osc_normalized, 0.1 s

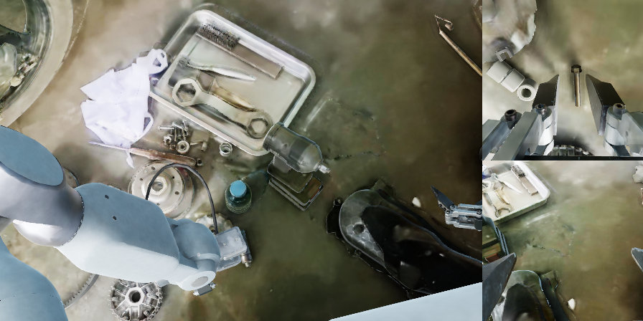R 297 -341 239, 79 20 -58, 25 -97 1, 101. L 255 121 15, 1 0 -100, -98 -19 -1, 24. Camera 112 71 1203, 29 -7 -96, -22 -97 0

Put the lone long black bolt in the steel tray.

[0.000, 0.000, 0.000, 0.000, 0.000, 0.000, -1.00, -0.001, 0.001, -0.014, 0.000, 0.000, 0.000, 0.53]
